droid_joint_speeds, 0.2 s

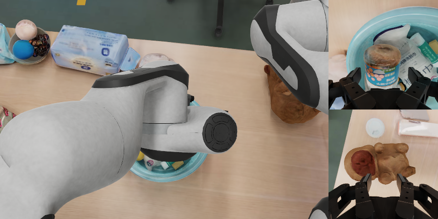R joints 11 13 -5 -117 -12 119 39, 538 -233 188, -16 -22 -96, -93 -30 23, 46. L joints 17 5 -51 -150 50 147 -36, 371 39 96, 25 26 -93, -97 -1 -26, 85. Camera 142 27 1020, 27 5 -96, 18 -98 0

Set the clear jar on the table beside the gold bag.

[-0.15, -0.17, -0.02, -0.10, 0.22, 0.15, -0.29, 0.46, -0.02, 0.12, 0.07, 0.04, 0.19, -0.01, -0.12, 0.00]
